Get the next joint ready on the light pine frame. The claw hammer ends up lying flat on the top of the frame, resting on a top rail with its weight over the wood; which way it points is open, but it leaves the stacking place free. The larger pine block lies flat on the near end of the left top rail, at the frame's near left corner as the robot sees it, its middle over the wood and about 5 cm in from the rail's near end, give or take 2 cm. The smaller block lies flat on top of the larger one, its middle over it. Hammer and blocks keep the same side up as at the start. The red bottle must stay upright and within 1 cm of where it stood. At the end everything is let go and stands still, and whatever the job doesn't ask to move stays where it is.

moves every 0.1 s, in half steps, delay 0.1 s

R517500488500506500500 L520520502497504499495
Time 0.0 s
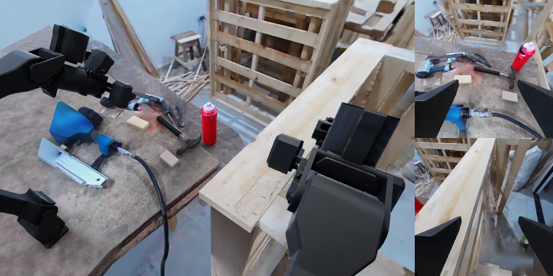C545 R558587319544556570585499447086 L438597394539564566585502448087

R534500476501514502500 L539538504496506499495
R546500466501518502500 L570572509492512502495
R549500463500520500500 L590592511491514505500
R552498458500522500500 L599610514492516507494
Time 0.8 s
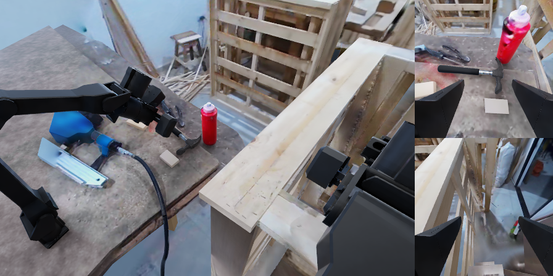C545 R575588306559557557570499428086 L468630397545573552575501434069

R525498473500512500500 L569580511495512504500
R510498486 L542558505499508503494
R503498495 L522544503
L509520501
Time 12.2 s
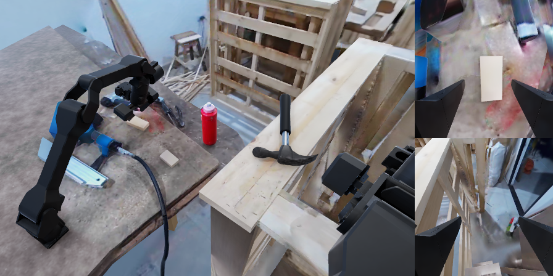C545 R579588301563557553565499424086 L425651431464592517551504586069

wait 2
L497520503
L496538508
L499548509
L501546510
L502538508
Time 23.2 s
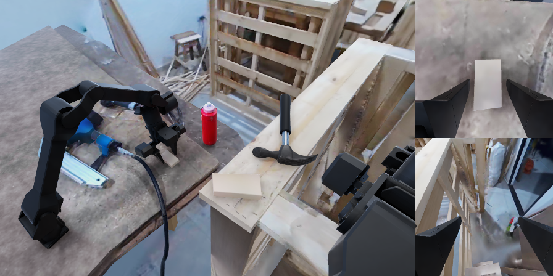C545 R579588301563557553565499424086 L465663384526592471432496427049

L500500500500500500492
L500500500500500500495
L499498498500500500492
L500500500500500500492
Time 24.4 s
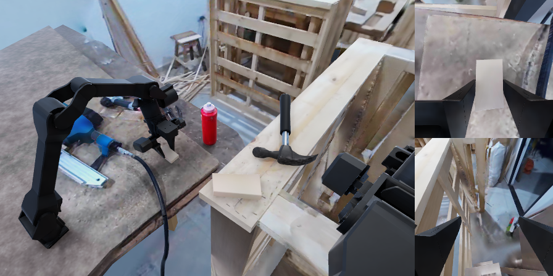C545 R579588301563557553565499424086 L467651379527592472435496424036

L546390414499472496500
L548390413496472495500
L550386414495472491500
L549384417494472487500
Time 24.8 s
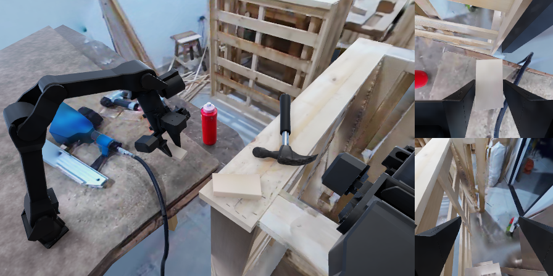C545 R579588301563557553565499424086 L477629363533591477450497413036

L548382419493472485500
L547382418492474482500
L546384416493476479500
L546390409492476475500
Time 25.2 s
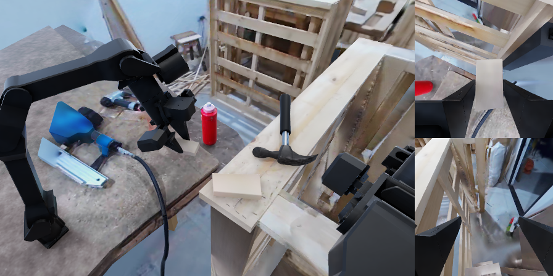C545 R579588301563557553565499424086 L487606347547586482468498405036

L545396404494476475500
L547406399495476477500
L551414397496476476500
L553438409498480482500
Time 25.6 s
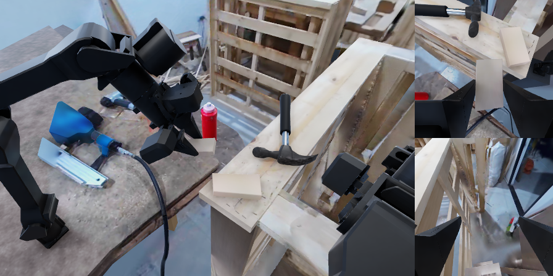C545 R579588301563557553565499424086 L497586327563577489483499401036

L554456426500484485500
L545480456499490492500
L536494476499496496500
L519500494
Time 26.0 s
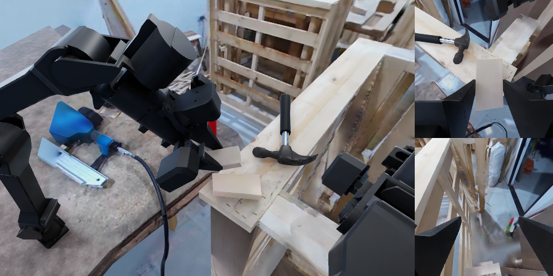C545 R579588301563557553565499424086 L508579314570571495493500400036

L506498498
hold
hold
hold
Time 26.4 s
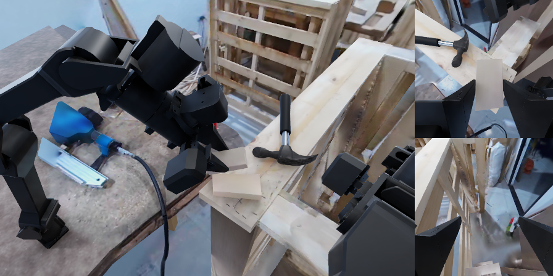C545 R579588301563557553565499424086 L509579313571571495493500400036

hold
L512518492501502504500
L525534486500504506500
L527546487501502510500
L523548495501500510500
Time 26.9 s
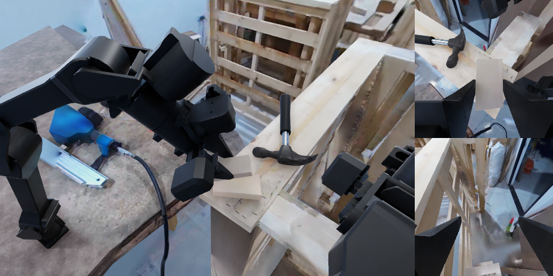C545 R579588301563557553565499424086 L512583312568573494491500400036

L516538497501502508500
L513532500501500508500
L506516500
L502508499
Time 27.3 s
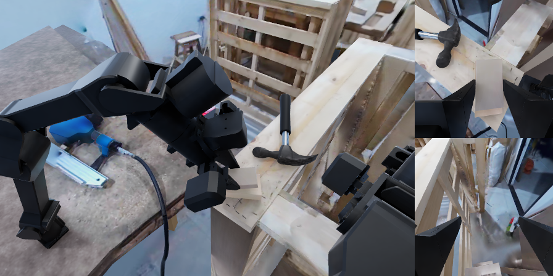C545 R579588301563557553565499424086 L515589311565576494491500400036

L500508500
L500508500
L500508500
L500508500
L500506500
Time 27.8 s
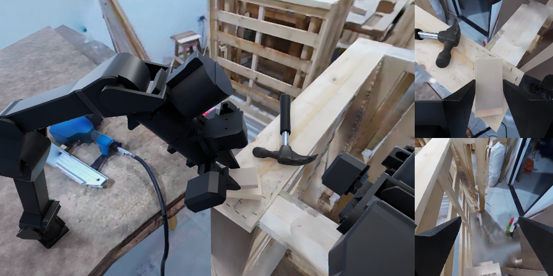C545 R579588301563557553565499424086 L515589311565576494491500400036

L500506500
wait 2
L501504502
L500504500
hold
L501504502
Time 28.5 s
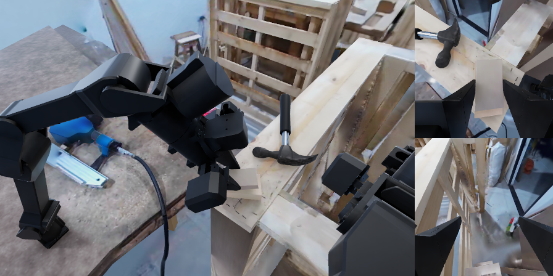C545 R579588301563557553565499424086 L515589311565576494491500400036

L501504502
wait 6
L500502500500500500540
L500500500500500500540
L500498500500500500538
L500488500499500498516
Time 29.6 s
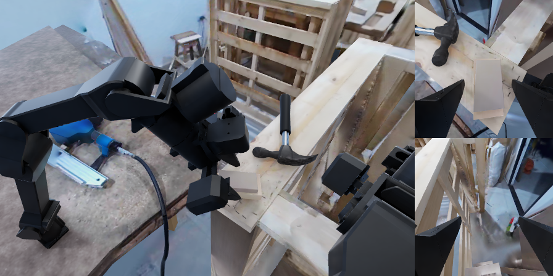C545 R579588301563557553565499424086 L515591311563577494491500400077

L488478502499500496500
L473470502501500496500
L455454504499500492500
L443442506499500490500
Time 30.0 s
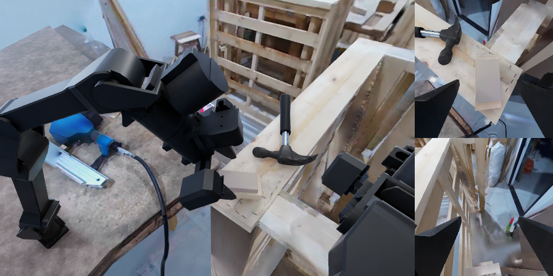C545 R579588301563557553565499424086 L512587311565576495491500400085

L445444505499500492500
L453450505499500492500
L465464503500500494500
L475474502
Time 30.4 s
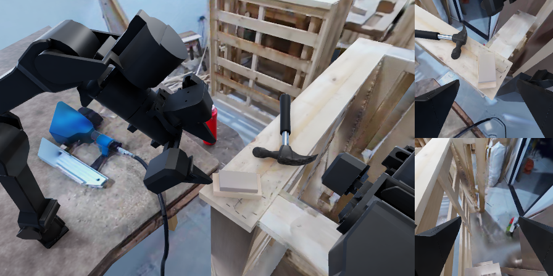C545 R579588301563557553565499424086 L502577312569572494492500400085

L488486502
L496492501
L498496501
hold
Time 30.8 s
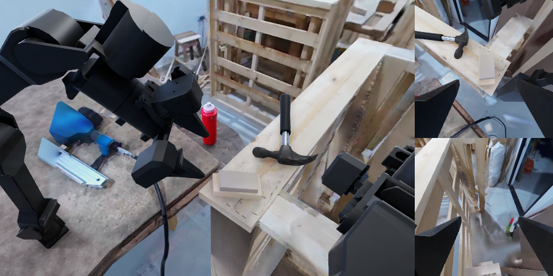C545 R579588301563557553565499424086 L500574313569572495492500400085

L498496501
L499494498
hold
hold
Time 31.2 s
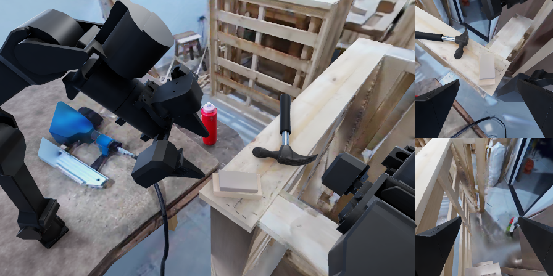C545 R579588301563557553565499424086 L500574313569572495492500400085

hold
hold
hold
hold
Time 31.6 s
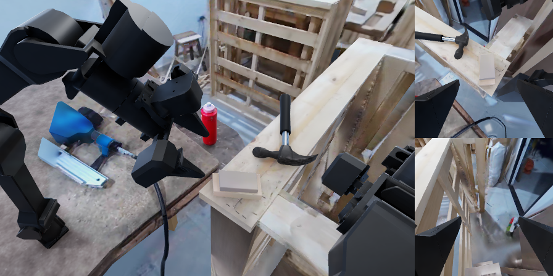C545 R579588301563557553565499424086 L500574313570572495492500400085

hold
hold
hold
hold
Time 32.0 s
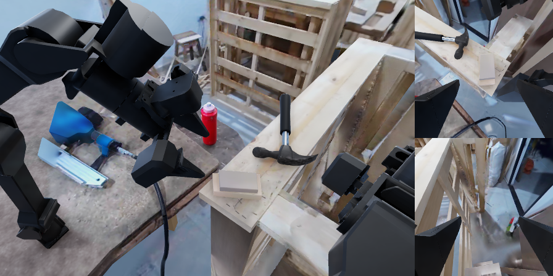C545 R579588301563557553565499424086 L500574313570572495492500400085

hold
hold
hold
hold
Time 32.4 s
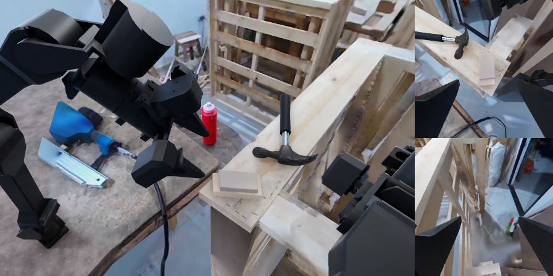C545 R579588301563557553565499424086 L500574313570572495492500400085

done
